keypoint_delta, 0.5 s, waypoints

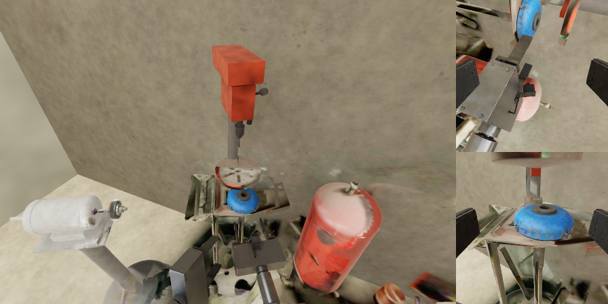R 81 718 512, -17 4 98, 99 0 17, 94. L -37 650 360, 43 30 85, -7 -93 37, 94. Base. Camera 1692, 0 59 81, 100 0 0

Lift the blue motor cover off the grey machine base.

R500500500500500500500500500 L500500500500500500500500500 B524500500
